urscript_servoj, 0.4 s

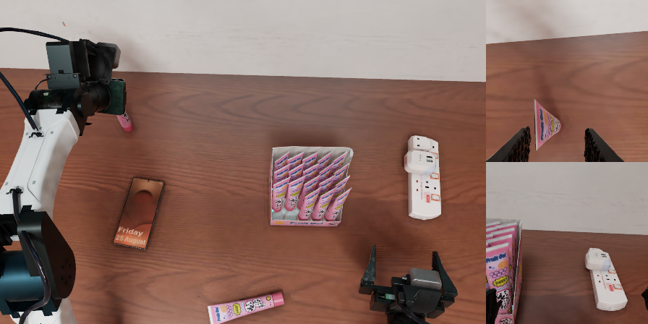R joints 4 1 1 -4 10 -7, 242 -268 196, 99 -12 -6, -11 -98 15, 96. L joints 5 122 107 -33 7 9, 575 293 184, 68 -5 -74, -10 -99 -2, 33. Camera 75 -4 878, 44 2 -90, 4 -100 0
servoj([0.0725, 0.0169, 0.0257, -0.0703, 0.1818, -0.1276]) # right
rq_move(0) # right
servoj([0.0826, 2.1257, 1.8749, -0.5773, 0.1262, 0.1563]) # left
rq_move(167) # left

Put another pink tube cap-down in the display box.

servoj([0.1055, 2.1605, 1.9117, -0.5799, 0.1359, 0.1523]) # left
rq_move(165) # left
